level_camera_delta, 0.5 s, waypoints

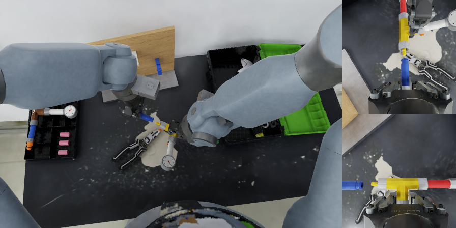R 9 848 232, -28 95 13, 91 31 -28, 24. L -101 795 287, 6 100 -2, -30 0 -95, 18. Camera 940, 0 94 34, 100 0 0

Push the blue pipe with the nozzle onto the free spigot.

R500500500500500500476 L501509500501499500482
